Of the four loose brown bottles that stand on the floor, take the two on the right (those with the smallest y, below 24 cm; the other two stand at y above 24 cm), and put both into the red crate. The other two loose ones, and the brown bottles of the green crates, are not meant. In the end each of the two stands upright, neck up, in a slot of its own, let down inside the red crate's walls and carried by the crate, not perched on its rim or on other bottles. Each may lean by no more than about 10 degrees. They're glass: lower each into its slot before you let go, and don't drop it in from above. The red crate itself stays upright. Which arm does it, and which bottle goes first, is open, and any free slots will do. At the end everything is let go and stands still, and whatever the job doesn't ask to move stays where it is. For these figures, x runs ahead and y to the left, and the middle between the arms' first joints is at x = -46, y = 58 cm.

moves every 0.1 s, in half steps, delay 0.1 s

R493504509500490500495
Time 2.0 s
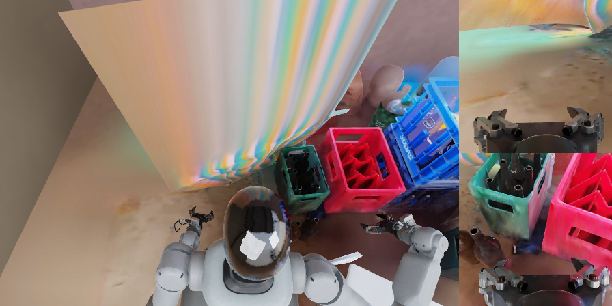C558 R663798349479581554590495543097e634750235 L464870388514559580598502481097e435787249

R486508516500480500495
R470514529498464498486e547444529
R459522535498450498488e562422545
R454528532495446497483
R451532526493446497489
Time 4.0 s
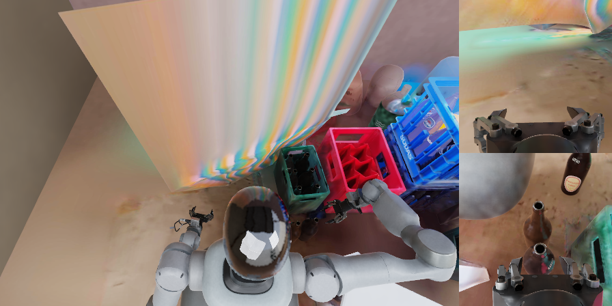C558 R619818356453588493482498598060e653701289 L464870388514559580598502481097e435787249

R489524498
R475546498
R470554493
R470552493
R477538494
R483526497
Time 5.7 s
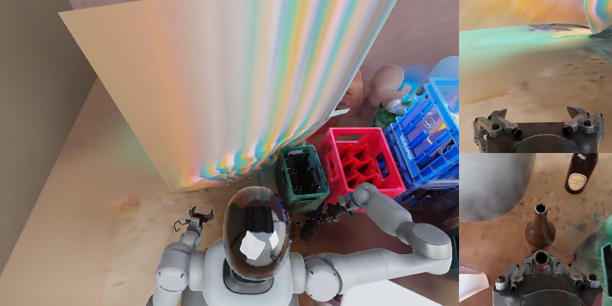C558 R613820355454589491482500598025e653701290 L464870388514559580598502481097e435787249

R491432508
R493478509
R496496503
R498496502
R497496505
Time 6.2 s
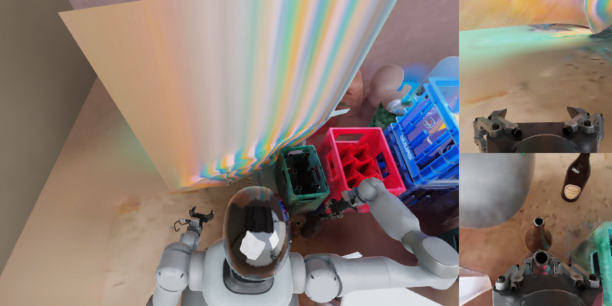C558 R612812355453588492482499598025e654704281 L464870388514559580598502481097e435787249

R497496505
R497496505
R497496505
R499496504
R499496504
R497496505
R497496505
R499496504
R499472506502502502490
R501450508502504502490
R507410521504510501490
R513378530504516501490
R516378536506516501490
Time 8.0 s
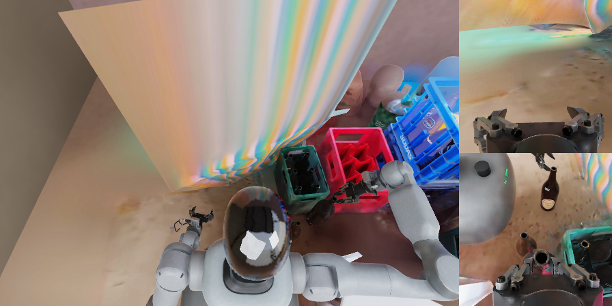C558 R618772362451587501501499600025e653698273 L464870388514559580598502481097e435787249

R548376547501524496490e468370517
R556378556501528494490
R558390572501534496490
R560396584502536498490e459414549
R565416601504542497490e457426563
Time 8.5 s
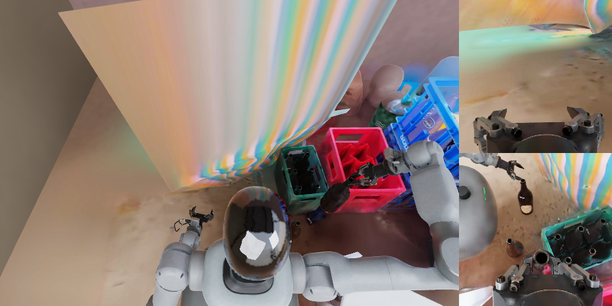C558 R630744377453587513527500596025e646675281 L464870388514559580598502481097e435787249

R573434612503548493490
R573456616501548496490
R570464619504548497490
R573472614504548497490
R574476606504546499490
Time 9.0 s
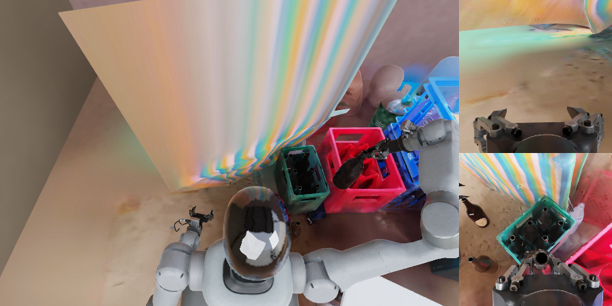C558 R648736405465588531566500575025e638667300 L464870388514559580598502481097e435787249

R576486595504542499490
R577490587504540497490
R575498577504538497490
R572502573506536499490
R546530549504524499490
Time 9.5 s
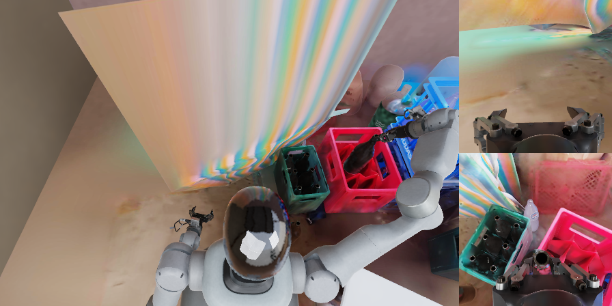C558 R667739424479588542589499546025e634673316 L464870388514559580598502481097e435787249

R523556529504512497490
R496574513
R485582504500502502490
R478584501
R474586504500502502490
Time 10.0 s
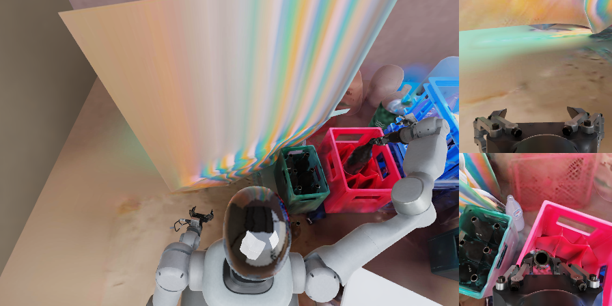C558 R669758428484588544592497540025e636680319 L464870388514559580598502481097e435787249

R480578503
R486570502
R493544505e499512508
R495524505e495504509
R499506506
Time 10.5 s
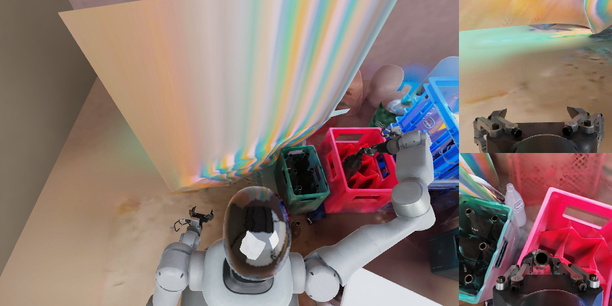C558 R667774427483588544592498539025e638684319 L464870388514559580598502481097e435787249

R499498506
R497490507
R497490509
R499490508
R499490506
R499490508
R497490509
R497490509
R497490507
R497490507
R499490506
R499490508
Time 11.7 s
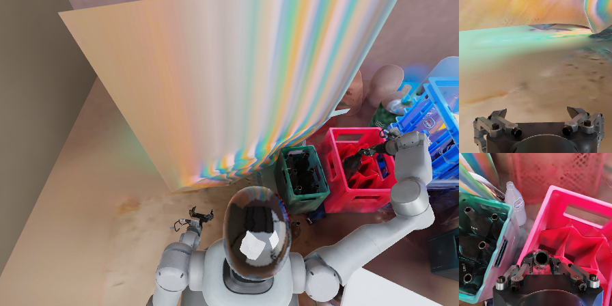C558 R667775427483588544592498540025e638684320 L464870388514559580598502481097e435787249

R499490508
R500498512
R501506516502502502490
R498512514
R498512512
R498520511
R497528509
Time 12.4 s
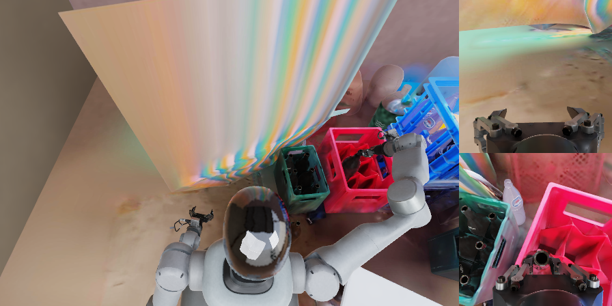C558 R667781428483588544592499539025e638688322 L464870388514559580598502481097e435787249

R499552508
R499572506
R499592504
R499598508
R499600508
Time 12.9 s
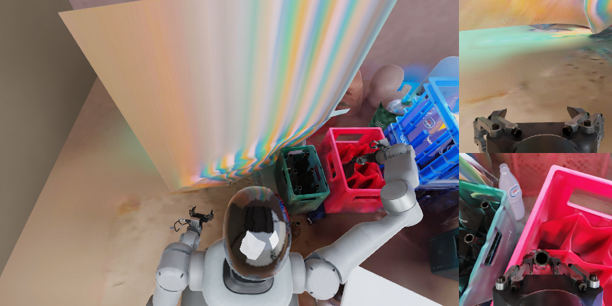C558 R667803428483588544592499539025e637698326 L464870388514559580598502481097e435787249

R500596510
R500580510
R502564512
R500546514
R500534512
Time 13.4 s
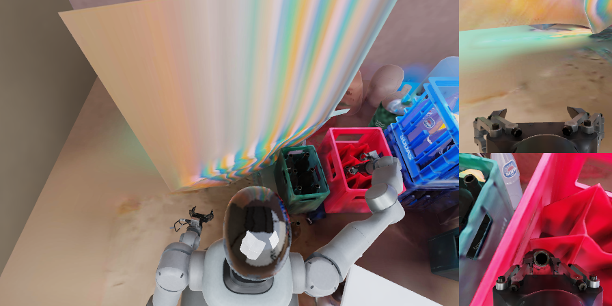C558 R667826427483589543592499539025e635712331 L464870388514559580598502481097e435787249

R500514514
R500506512
R500502512
R500504510
R503504506
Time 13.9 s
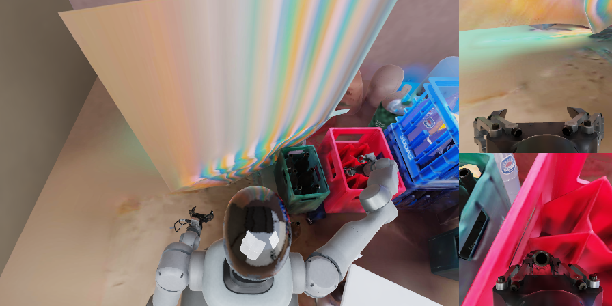C558 R667828429482588545592499539025e634717333 L464870388514559580598502481097e435787249

R502504502
hold
hold
R502504500
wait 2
R502502500
R502502500
R502504500
R504504499
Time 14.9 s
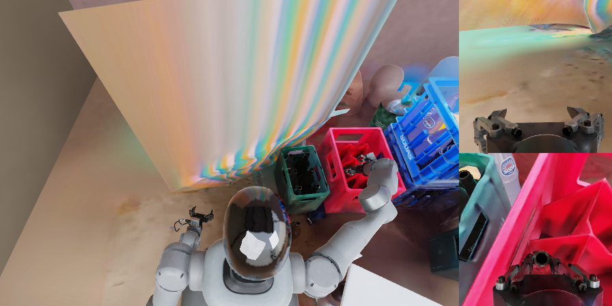C558 R666828430482588545592499539025e633718333 L464870388514559580598502481097e435787249

R504504499
R504504499
R502504500
R502504500
R504504499500500498514
R504504499500500498512
R502504498500500498510
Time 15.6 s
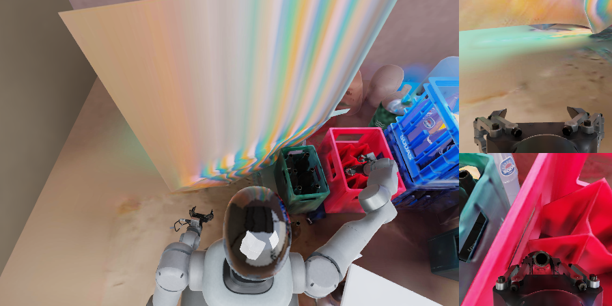C558 R667829430482588545592499539034e633718333 L464870388514559580598502481097e435787249

hold
hold
hold
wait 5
R500476500
R500452500
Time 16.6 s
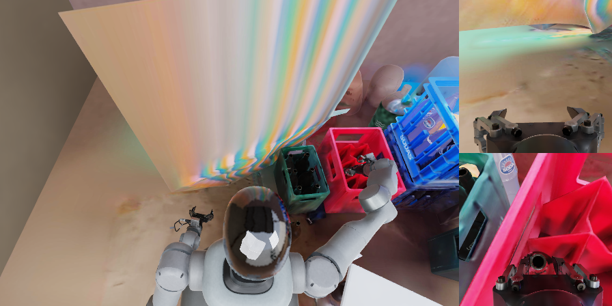C558 R667827429483588545592498539036e634714332 L464870388514559580598502481097e435787249

R500410502
R500384498
R501382480496506501500
R499398456490510502500
R498450409476518500506
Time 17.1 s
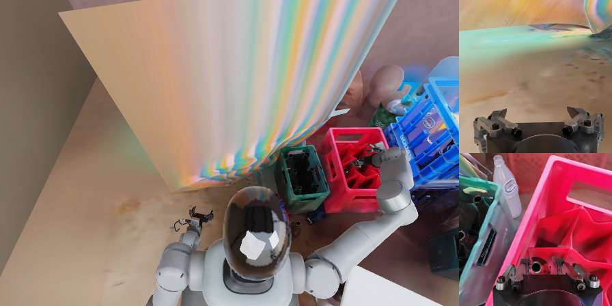C558 R668800426485589543593498535036e638696324 L464870388514559580598502481097e435787249

R500496374465528497506
R495518357461530498509e522456434
R494516359464528500506
R494516363465528499508
R504516360463528496506e425408552
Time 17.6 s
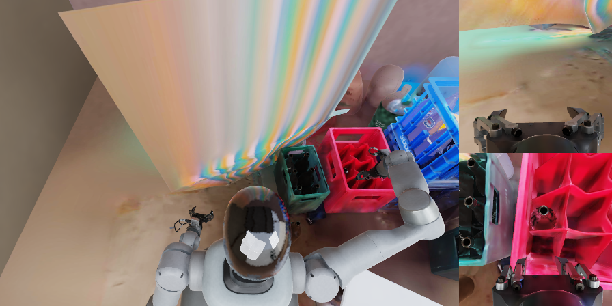C558 R667800394494598517600505508047e639680314 L464870388514559580598502481097e435787249

R515516352460524492507e419426564
R521514351462522492505
R515518354467522495505
R510520359469520497500e454488544
R510524361471516498500e469500535
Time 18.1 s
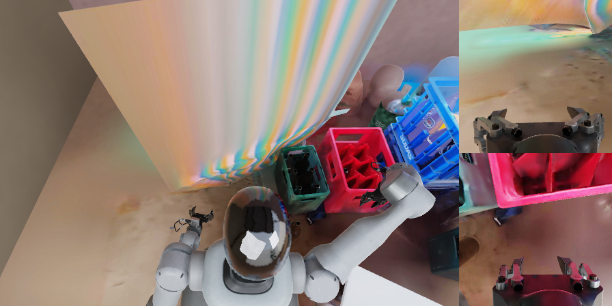C558 R669805358497599488599501486056e626668323 L464870388514559580598502481097e435787249

R512526362474514500500
R508532363478514501500
R507538363480512503500
R496538363477516510500e509538521
R486536362474522512500e507552531
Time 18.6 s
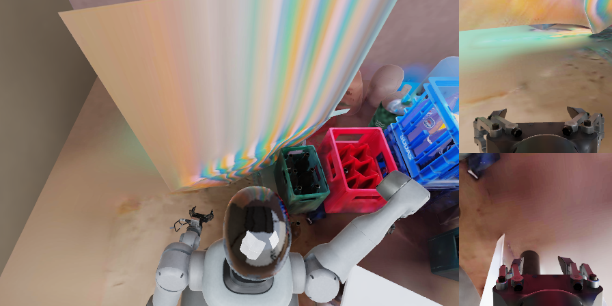C558 R670813324490595469596501474056e626673328 L464870388514559580598502481097e435787249

R481528365467528511500
R470526375468534515500
R464522388466538518500
R461516397464538516500e463668585
R471508422467530511500e465656558
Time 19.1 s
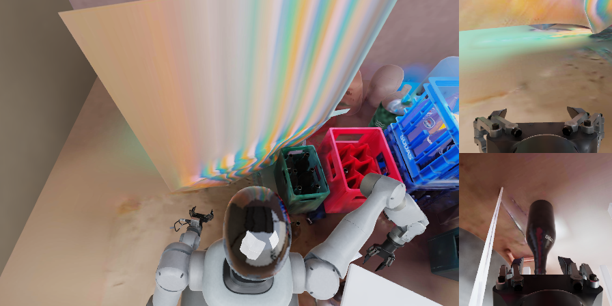C558 R659820293462579451582504443056e625696339 L464870388514559580598502481097e435787249

R478504437473524508500
R486504464483516507500
R492504477488510504500
R499502492494504501500
hold
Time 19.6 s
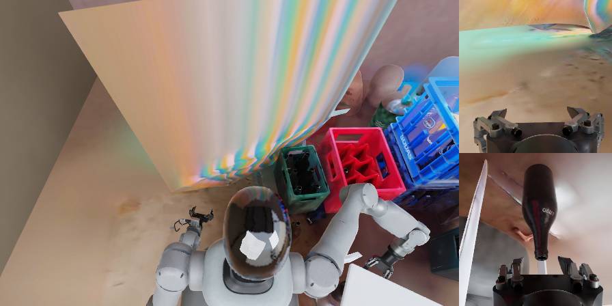C558 R655821283450568446573500432056e621720345 L464870388514559580598502481097e435787249

R501500504
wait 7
R488518486
R475534470
R476524476e511490492
R479522481e517482489
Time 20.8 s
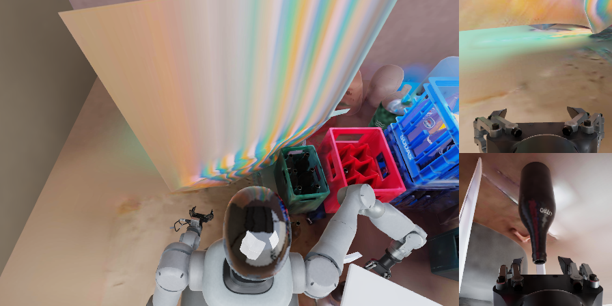C558 R652825280451568445574498432056e620722345 L464870388514559580598502481097e435787249

R477526481
R474526478
R484514486
R486512490e509492494
R488514490e509492492
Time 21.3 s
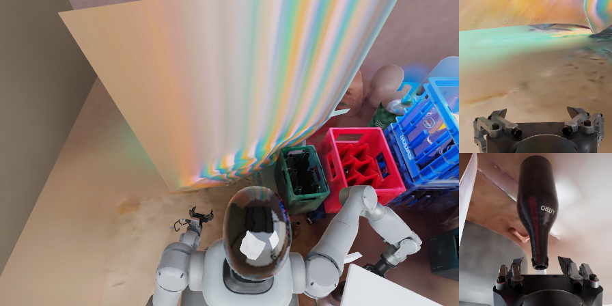C558 R649830276452569446574498433056e622722344 L464870388514559580598502481097e435787249

R487512492
R491506495502500500460
R495502497500500500460
R496500501500500502460
R500502502500500502474
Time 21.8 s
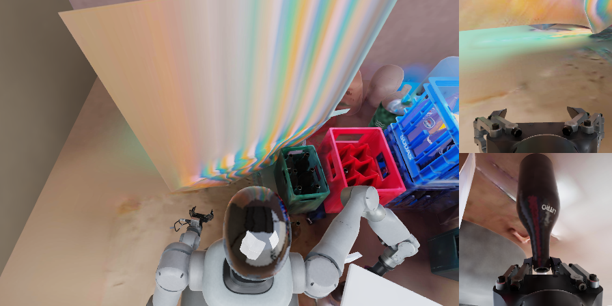C558 R647831275451569446573499432026e622721343 L464870388514559580598502481097e435787249

R500502500500500500475
R498502500500500500475
R500500500500500500475
R500486500
R500474500
R500478498
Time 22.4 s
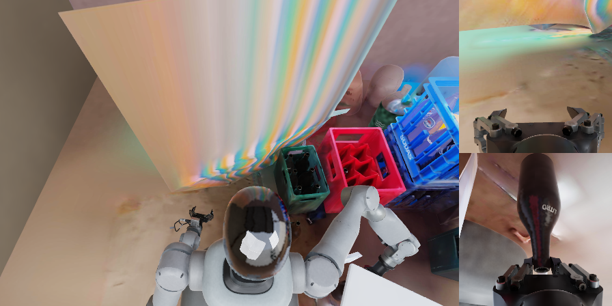C558 R647829276451569447573500432026e622720343 L464870388514559580598502481097e435787249

R501488494
R501494494
R501496494
R501496494
R501496494
R501496496
R501496496
R499496496
R499498496
R499498496
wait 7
R515498516500492500490
R527498532500482500490
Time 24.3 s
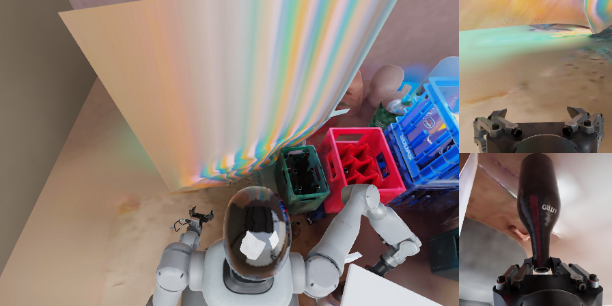C558 R647827275451568445574499433026e621719345 L464870388514559580598502481097e435787249

R553498568502468500490
R569498592502456500490
R572502610502450500490
R565502613502448500490
R543514594502460500490
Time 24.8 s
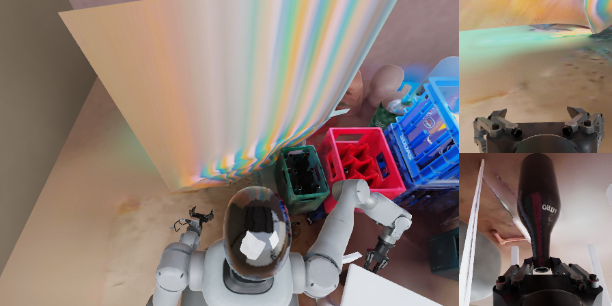C558 R663826296475568431594500465026e614720350 L464870388514559580598502481097e435787249

R522524573502470500490
R506524536500484500490
R498518514
R498510502
R498504502
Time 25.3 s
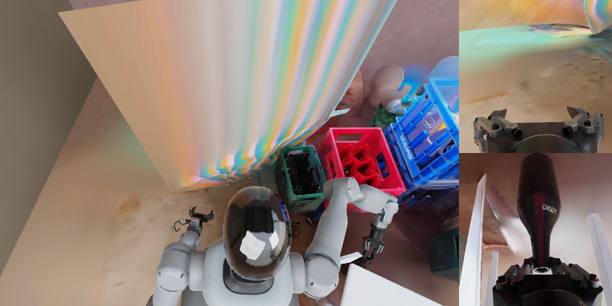C558 R666830304485568428598499478026e609723352 L464870388514559580598502481097e435787249

R498502502
R498502502
R498502502
R498502502
R498502502
R498502502
R498502502
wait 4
R500500500500500500524
R500500500500500500524
R500500500500500500520
R500500500500500502506
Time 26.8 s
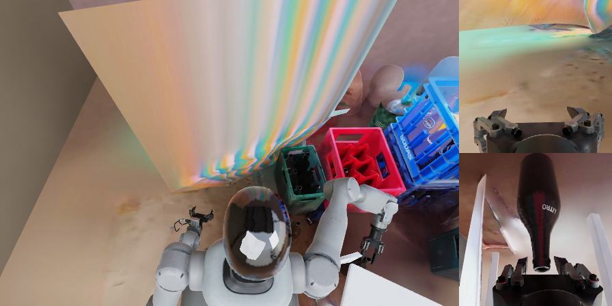C558 R666831305484568429598499478048e609721353 L464870388514559580598502481097e435787249

R500500502510500498500
R500500502520498497500
R496496499538496494500
R496494499553494490500e489388506
R489488492557496491500e502384489
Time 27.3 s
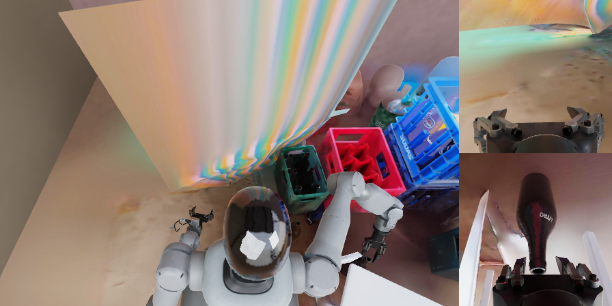C558 R668831308492587451599500483048e610708352 L464870388514559580598502481097e435787249

R490488485555494491500
R490490487559496491500
R488490486560498493500
R487492482550498496500e568446432
R491496483544498495500e572464428
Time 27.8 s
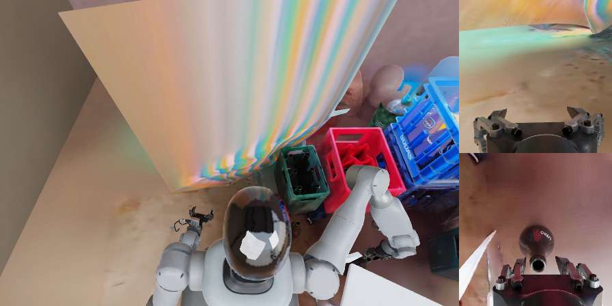C558 R668829308502600502600498491048e617687343 L464870388514559580598502481097e435787249

R495500493532500497500
R494500487518502499500
R498500498508500499500
R497500496
Re505494493
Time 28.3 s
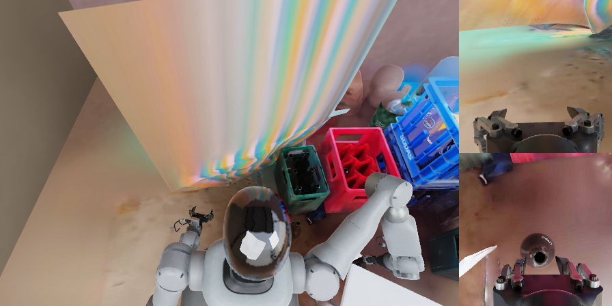C558 R668828307504598518600498491048e626683334 L464870388514559580598502481097e435787249

Re505494493
hold
hold
hold
R499510504
R498518511
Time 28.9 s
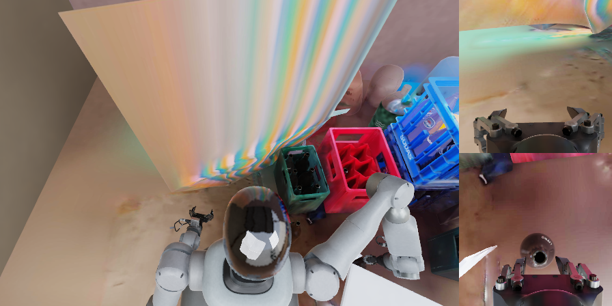C558 R667829308504598518600498491048e626682334 L464870388514559580598502481097e435787249

R498512511500500502460
R501504506500500500460e507496491
R502502502502500500463e505494491
R500500502502500500475
R500500502500500500475
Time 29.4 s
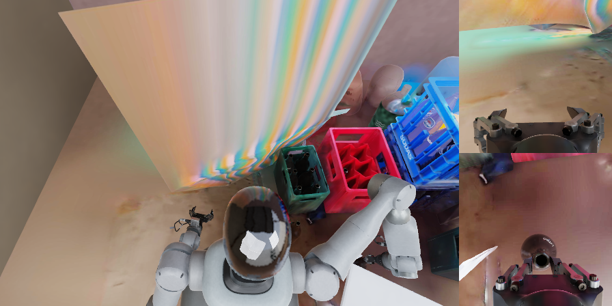C558 R667830308503598518600498492027e627682333 L464870388514559580598502481097e435787249

R501500504500500500475
R501468504
R500434502
R506402501e461418486
R510388498e454406479
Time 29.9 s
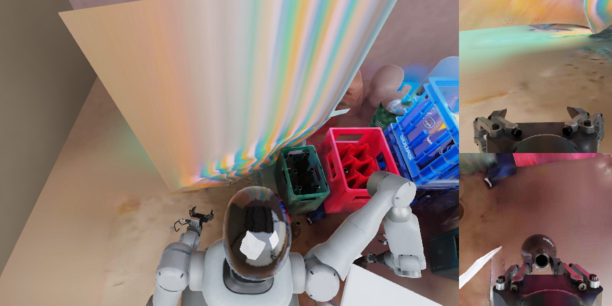C558 R666819309502598518600499492027e624676332 L464870388514559580598502481097e435787249

R508430501
R508476501
R504496499
R504496501
R504496501
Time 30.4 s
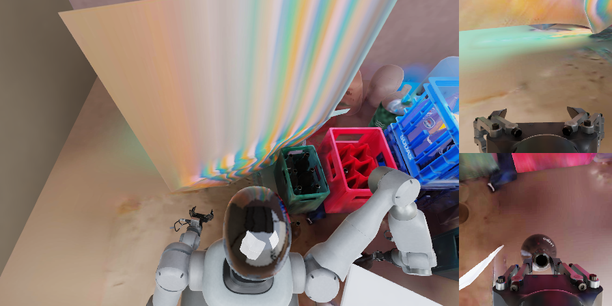C558 R667811308503598518600499491027e618666330 L464870388514559580598502481097e435787249

R504496501
R505498503
R503498504
R503498504
R503498504
R503498504
R503498504
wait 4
R503478508
R502458514500496500490
R506424538500490498490
R507402556500488498490e436434490
R510392577502488498490e431430485
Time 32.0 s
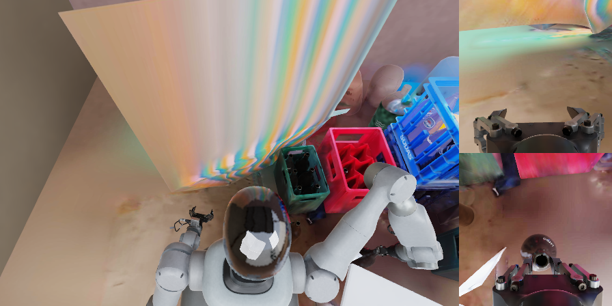C558 R666798315501598518600500497027e610659330 L464870388514559580598502481097e435787249

R516394585502488498490
R512398587500486498490
R512400589499486496490
R511400593501486496490e455460475
R511402595502486498490e468462467
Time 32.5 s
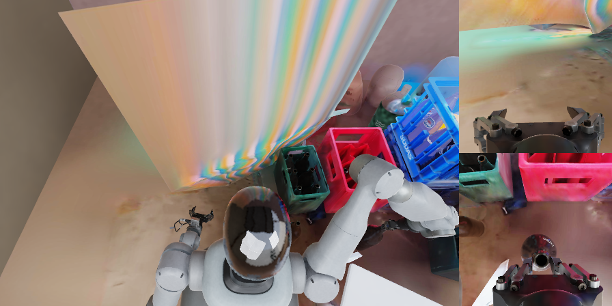C558 R668772336500598517600499507027e596648328 L464870388514559580598502481097e435787249

R510402598502486500490
R510404600502486498490
R512406601501486496490
R512408603501486496490e508486474
R509418606502484498490e526490472
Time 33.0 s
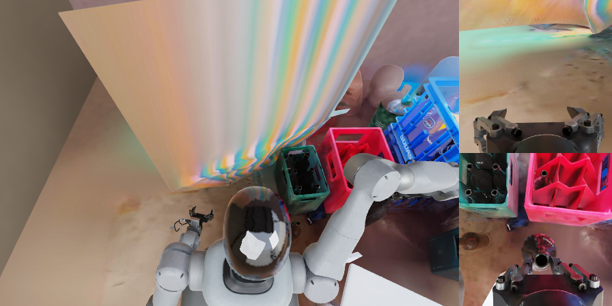C558 R670749360499599516599499517027e592644325 L464870388514559580598502481097e435787249

R506424616504484499490
R504444617504484499490
R508460612502486498490e548528511
R505480607502486500490e556534509
R498492612504486501490
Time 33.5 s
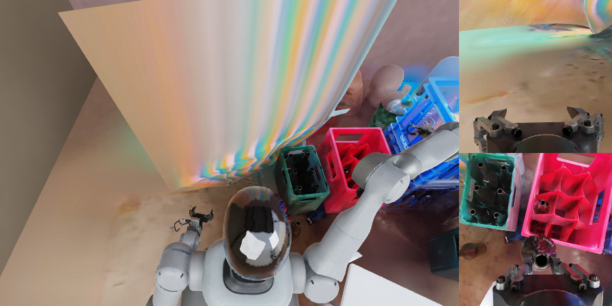C558 R672736387497598518596498529027e600649326 L464870388514559580598502481097e435787249

R496506602502486502490
R501516593502488500490e546560533
R504542562502494498490e537542514
R500564536
R489578506500498502490
